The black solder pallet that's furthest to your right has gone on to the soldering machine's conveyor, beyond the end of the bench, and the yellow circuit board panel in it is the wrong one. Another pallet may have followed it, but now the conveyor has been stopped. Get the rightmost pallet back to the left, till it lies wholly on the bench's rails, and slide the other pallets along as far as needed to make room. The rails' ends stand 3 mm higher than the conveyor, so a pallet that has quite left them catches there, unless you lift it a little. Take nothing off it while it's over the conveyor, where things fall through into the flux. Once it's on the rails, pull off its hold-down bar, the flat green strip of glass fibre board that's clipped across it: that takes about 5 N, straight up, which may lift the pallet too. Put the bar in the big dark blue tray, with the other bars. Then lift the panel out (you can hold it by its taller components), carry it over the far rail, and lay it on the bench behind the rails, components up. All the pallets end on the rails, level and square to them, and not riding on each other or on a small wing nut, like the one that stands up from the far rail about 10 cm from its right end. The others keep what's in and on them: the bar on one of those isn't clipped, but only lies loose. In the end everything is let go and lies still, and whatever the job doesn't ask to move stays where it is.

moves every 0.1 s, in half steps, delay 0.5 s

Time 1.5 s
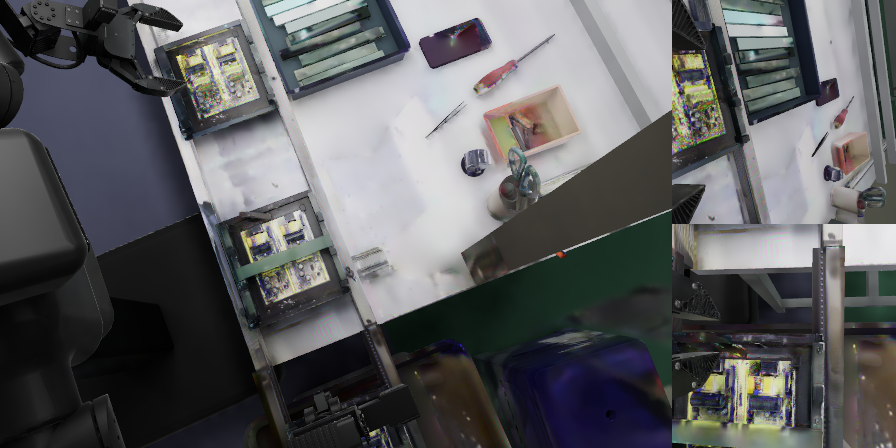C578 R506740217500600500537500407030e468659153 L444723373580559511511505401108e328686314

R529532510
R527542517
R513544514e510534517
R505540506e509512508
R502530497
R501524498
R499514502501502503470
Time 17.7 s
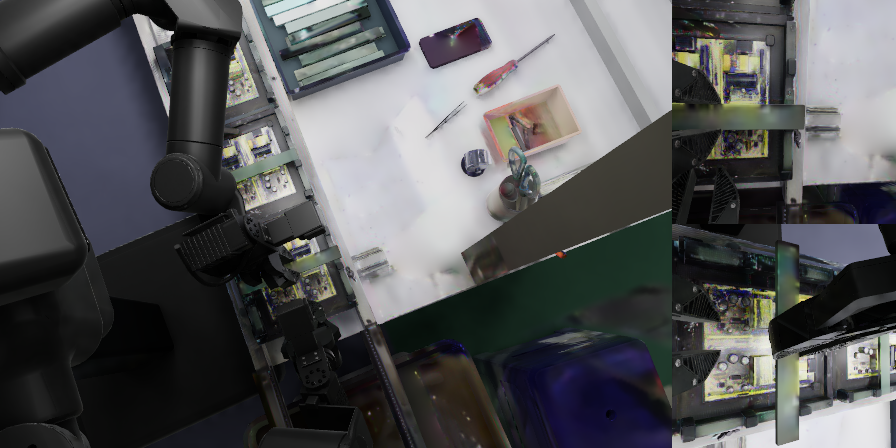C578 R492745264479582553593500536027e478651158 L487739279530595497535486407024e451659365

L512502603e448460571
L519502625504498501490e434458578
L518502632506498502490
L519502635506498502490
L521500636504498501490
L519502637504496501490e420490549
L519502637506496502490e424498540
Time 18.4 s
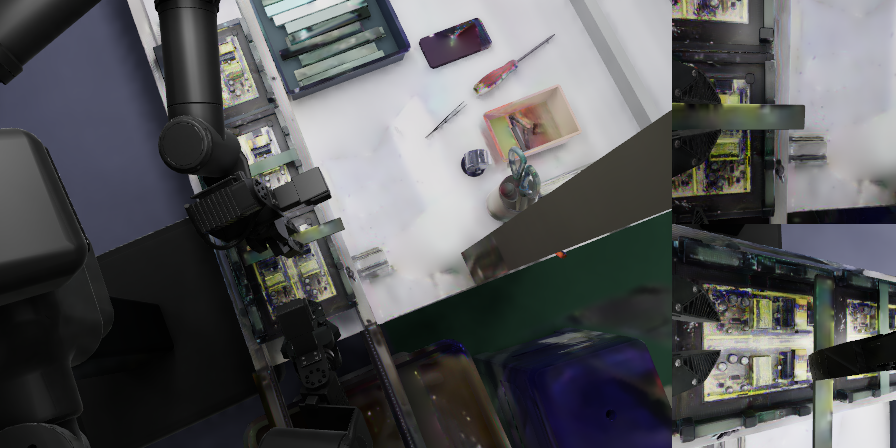C578 R492745264479582553593500536027e478651158 L489739299528596497534487407024e442654376

L518502632
L518502632504498501490
L521500636506496499490
L518502636504496501490
L517502638506496502490e472506510
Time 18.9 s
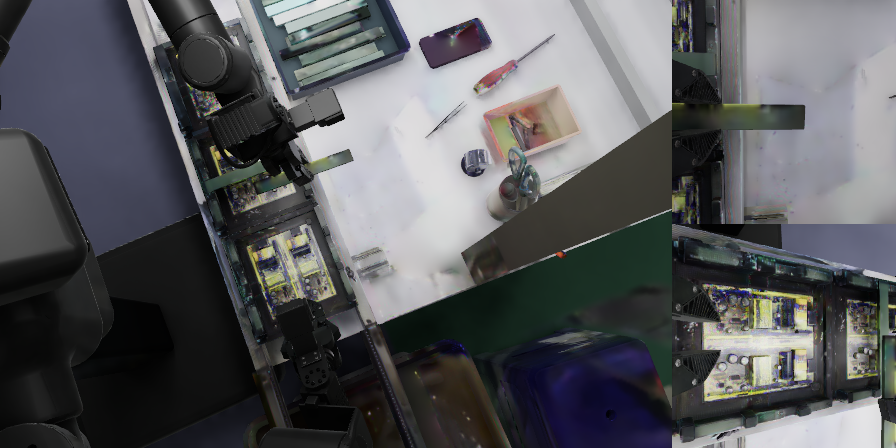C578 R492745264479582553593500536027e478651158 L493740335526597501535492407024e423647390

L517502638506498502490e482510505
R490496508492500497522 L517504631
R479492517485500494522 L516502635504496501490
R470484530480498491516 L516504635506496502490
R466482532476496489506 L517508631505498503490
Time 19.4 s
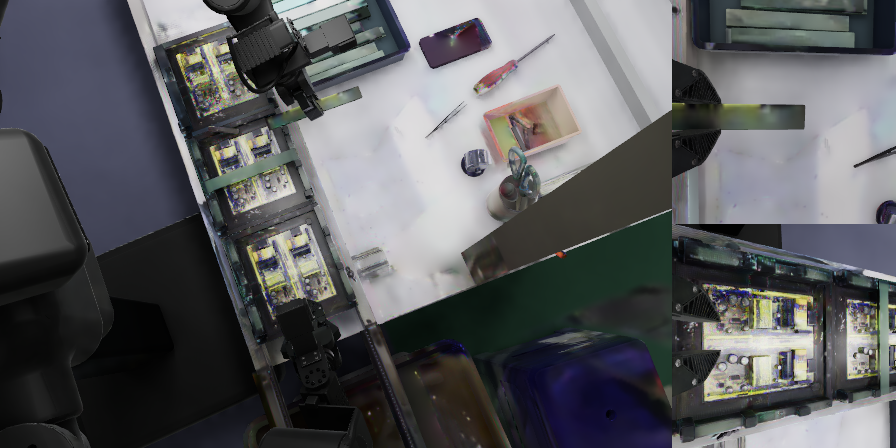C578 R492745264479582553593500536027e479651159 L497741365526597505535496407024e414645394

R463480535476494489500 L509538599e530524489
R465480537476496489500 L505562574e527538489
R473482532481496489500 L497588529
R476482532484496489500 L495594511
R492492519490498493500 L494582501
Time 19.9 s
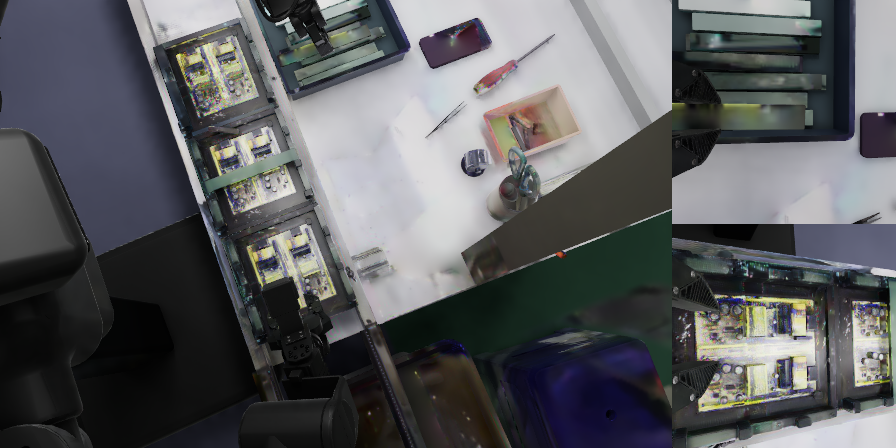C578 R486744267484590540594501534047e487652167 L502743397525597507535498407024e415647394

R501496513 L490570500
R507502500 L494548501
R506502499 L494536501
R506502499e503486502 L496518502
R506502499e503486502 L496508502e496512499
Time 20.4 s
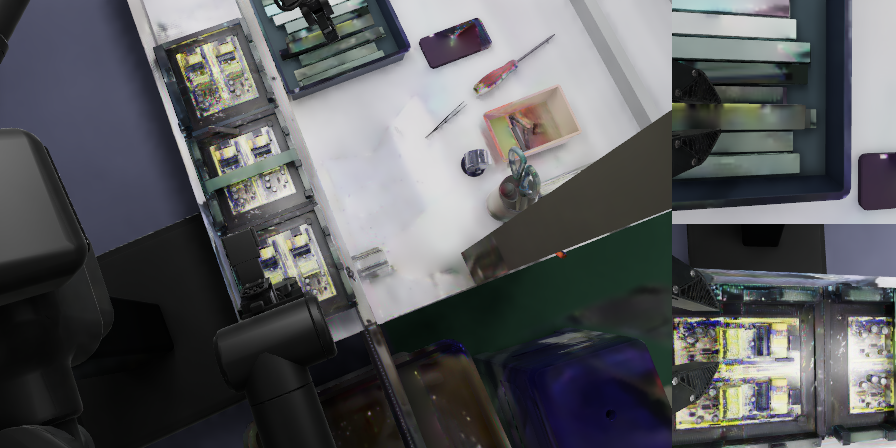C578 R479740274491597524593500537048e501654186 L503761406524597508536499407024e422654390

R506502499 L497502501e494510501
L497502501
L496502502
L496502502
L496502502
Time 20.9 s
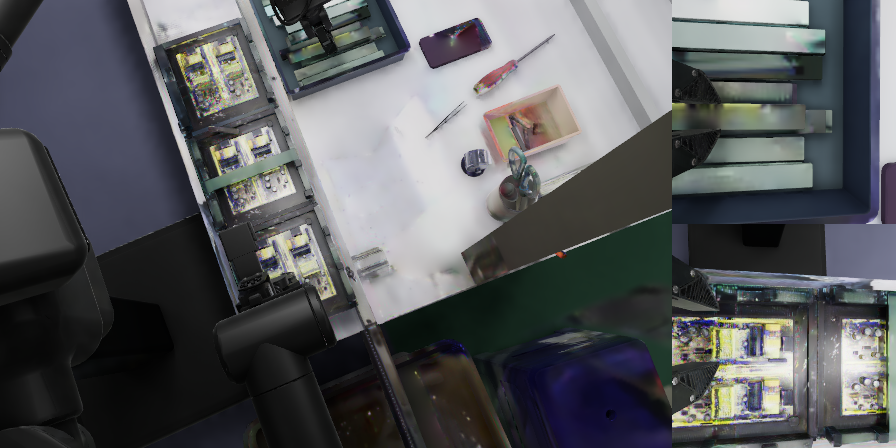C578 R479740274491597524593500537048e502653188 L503768406524597509536499407024e424658389

hold
hold
hold
hold
R498514506 L497500501502498501518
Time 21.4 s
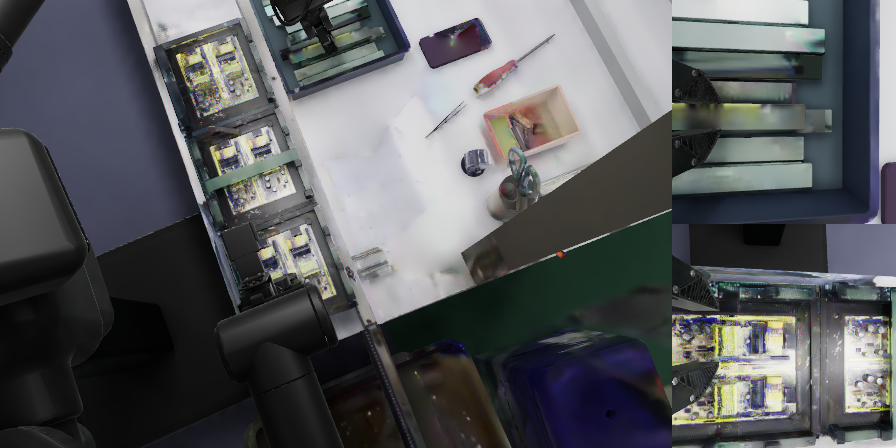C578 R479740274491597524593500537048e502653188 L503768406524597509536499407024e423659389

R495526514 L499500502503498499518
R490534510 L501500498501500498515
R492536509 L504500498500500500506
R493536503 L503482499
R494534498 L501466498
R495532497 L500434500
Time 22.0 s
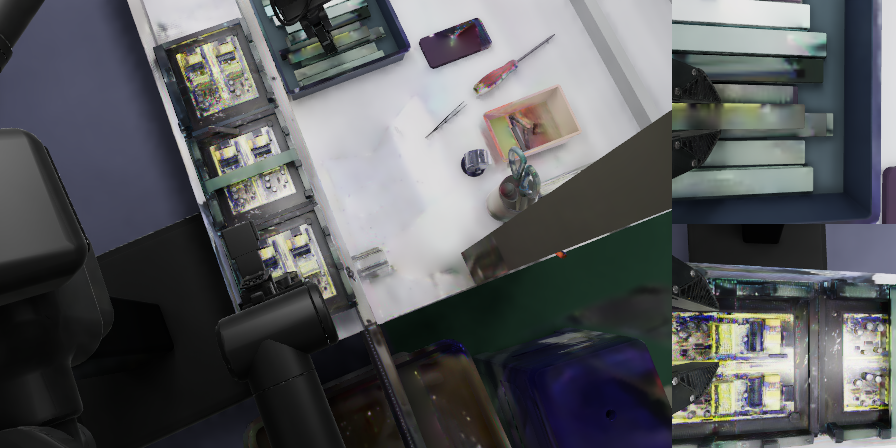C578 R480742275491597524593499537048e502654189 L502768406524597510537500407035e423659389

R495530497e502504504 L497412498
R494518498499500502472e502498504 L484400489503500492540
R499506497500500500472 L466398479504500488540
R502500501500500500479 L452414471505502486540e385486530
R501500498500500500486 L447428468507502483539e383494519
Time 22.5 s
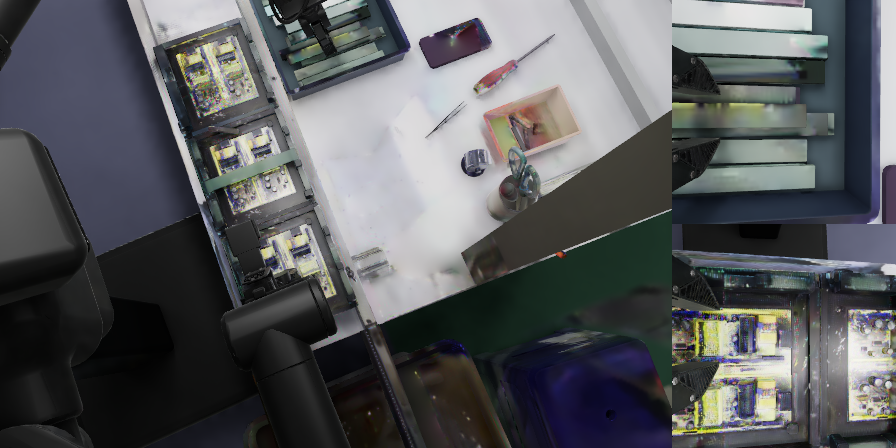C578 R479751277491597524593499537048e503658192 L501760406522597509537500407041e417656391

R501488498500500500486 L456454469503500485528
R501478498500500500486 L467468477501500491517
R502458501 L486482488501500496506
R501446503 L497492498
R503446507 L503496499
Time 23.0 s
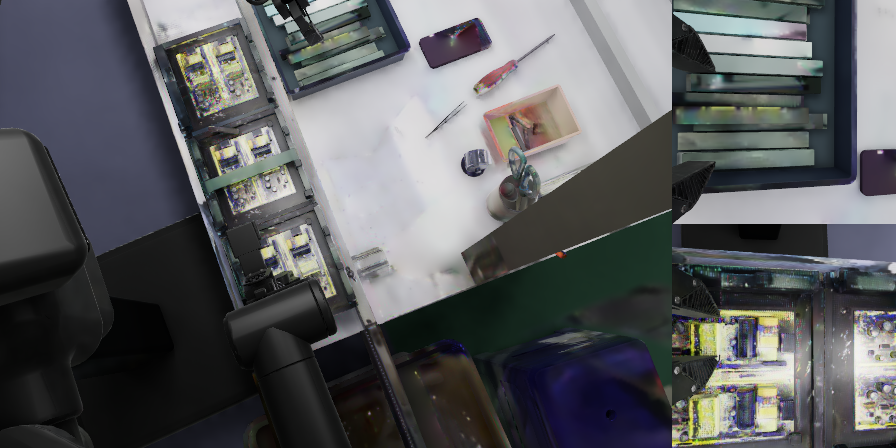C578 R478753277491597524593500537035e503658192 L491741402531594513537501407090e401650397

R504450505 L503496499
R502470504 L502496501
R504486505e503484502 L502496501
Re502488501
hold
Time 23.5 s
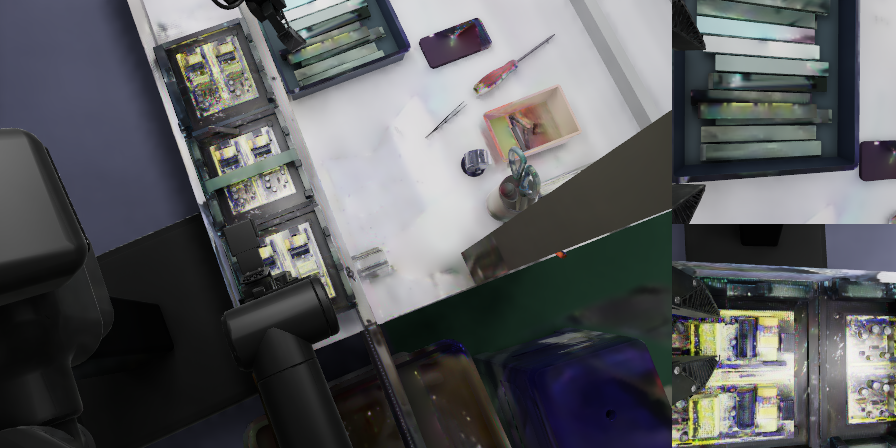C578 R478744276490597523593501536035e503654192 L487737399534593513537500407108e390649398

hold
hold
hold
R511498512
R525498527
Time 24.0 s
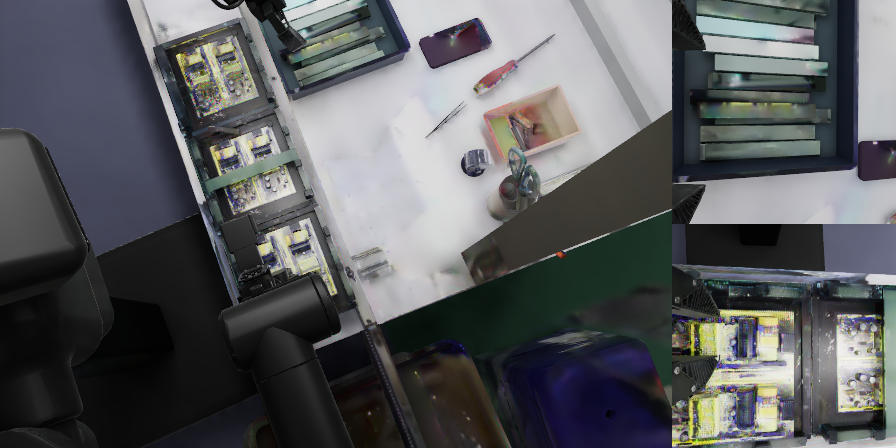C578 R479741276491597524593500536035e504651193 L487737398535593513537500407108e390649398

R556498553
R576498569
R590498581
R593500584
R596498586
R597498584
R595500585
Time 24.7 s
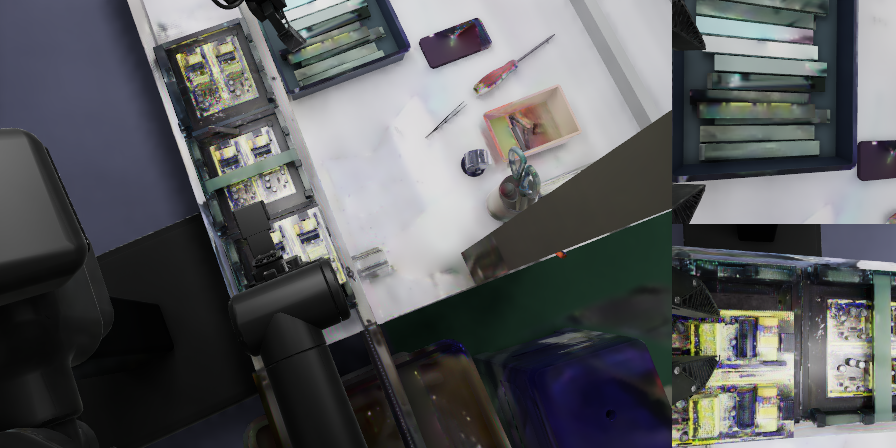C578 R487740285490596524593500537035e506650199 L487737399535593514537500407108e390649398

R596502583
R577528565e496522570
R557556544e492540553
R522584518
R506592502
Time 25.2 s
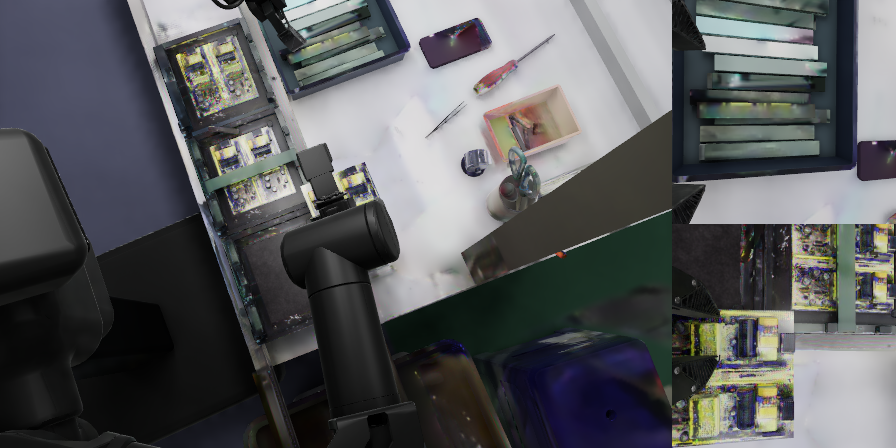C578 R509740307490596524593501537035e509648216 L487737399535593514537500407108e390649398

R502594494
R499590494
R502570494
R502550494
R504532498
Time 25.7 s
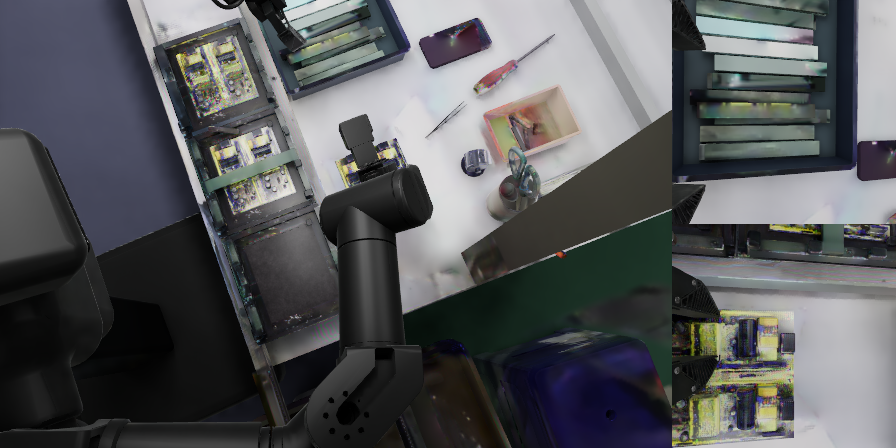C578 R521753318491596525593499537035e507655229 L487737399535593514537500407108e390649398

R504526498
R505516496e494518501
R505508496e497512498
hold
R502502497
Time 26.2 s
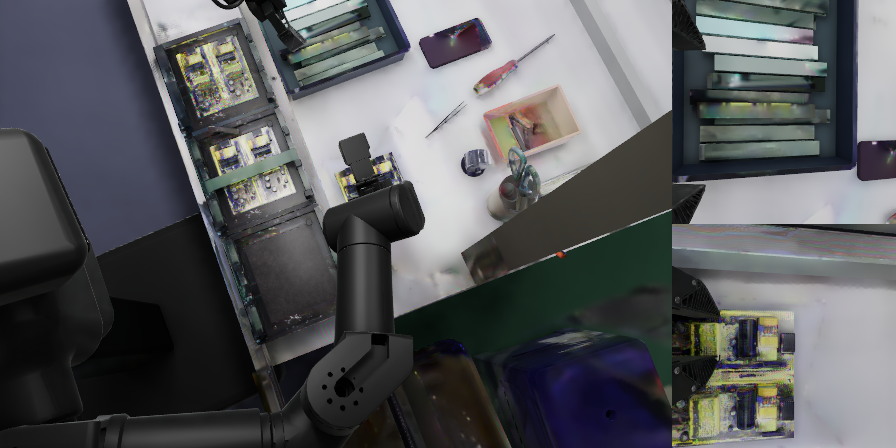C578 R520768318490596524593500537035e505663232 L487737399535593514537500407108e390649398

R503502495
R503502495
R502502497
R502502497
R502502497
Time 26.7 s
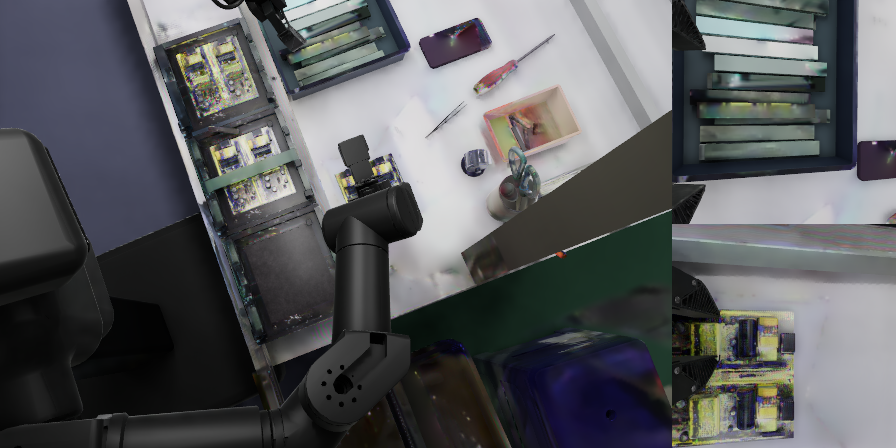C578 R521770318491596525593500537035e504665232 L487737399535593514537500407108e390649398

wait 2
R501500498500500500514
R501500498500500500514
R500500500500500500511
hold
R499482502
R500466500
R499428504
R498402506
R490386493502498497540
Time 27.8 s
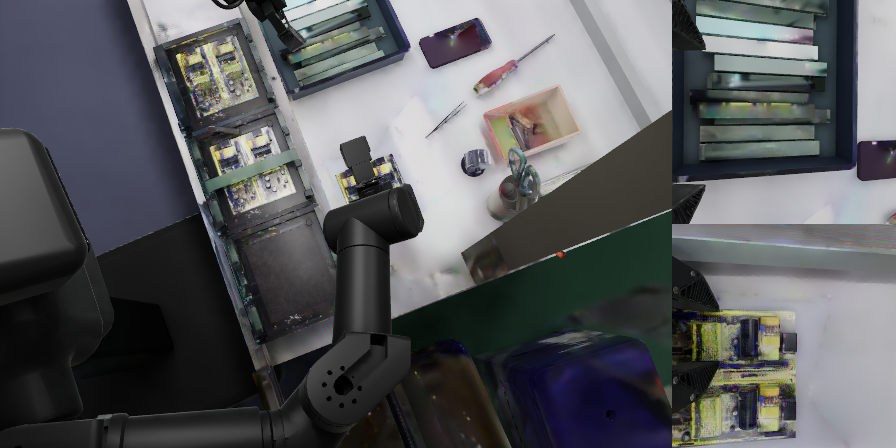C578 R521770317491597524593500537047e505664231 L487737399535593514537500407108e390649398

R481384475502498497540
R472400456503498499540e509460434
R470414448503498499533e504472427
R469442457503498499522
R477458474504498498512
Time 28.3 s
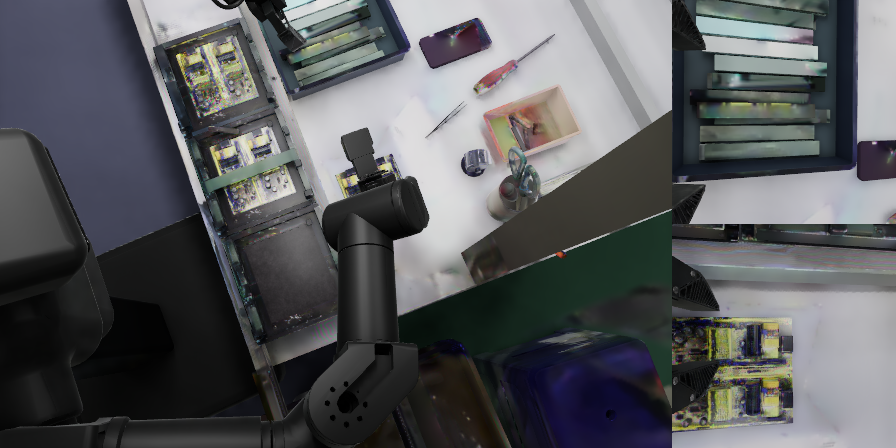C578 R520754315490597523593501535056e507657227 L487737399535593514537500407108e390649398

R486478488
R496490499
R498494503
R498494503
R498496503
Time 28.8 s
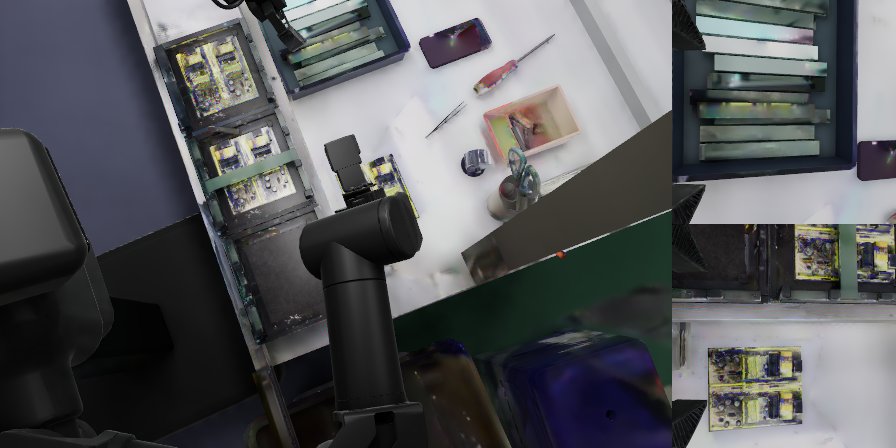C578 R514736304491597524594500535108e509650214 L487737399535593514537500407108e390649398

R498496503
R496496502
hold
hold
hold
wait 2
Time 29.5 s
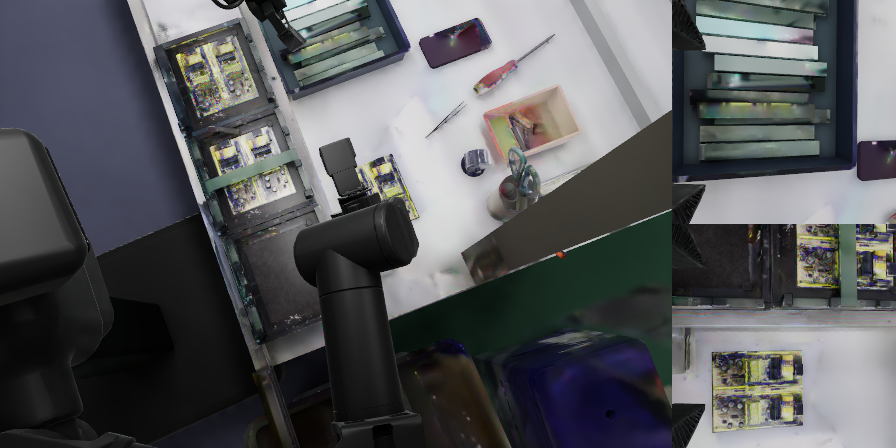C578 R513735303491597524593500536108e509649212 L487737399535593514537500407108e390649398

hold
hold
hold
hold
hold
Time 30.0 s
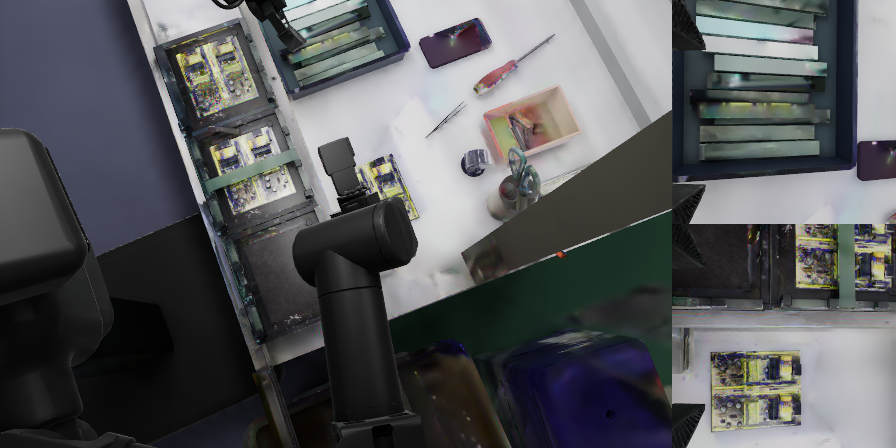C578 R513735303491596525593500536108e509649212 L487737399535593514537500407108e390649398

hold
hold
hold
hold
hold
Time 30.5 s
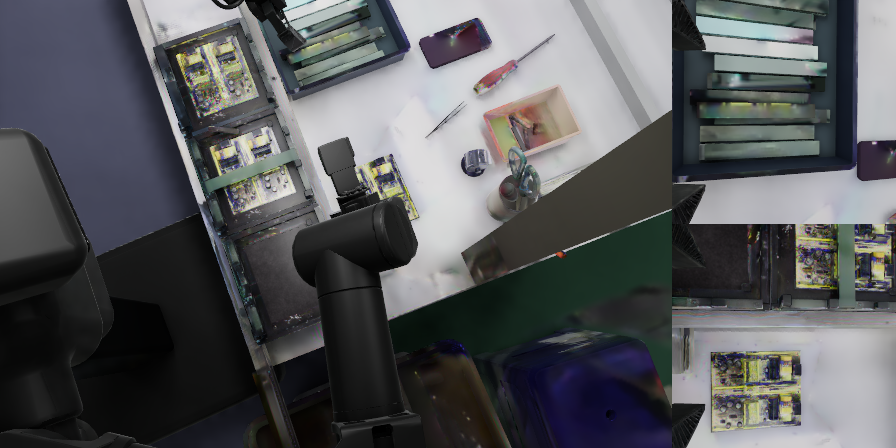C578 R513735303491596525593500536108e509649212 L487737399535593514537500407108e390649398

done
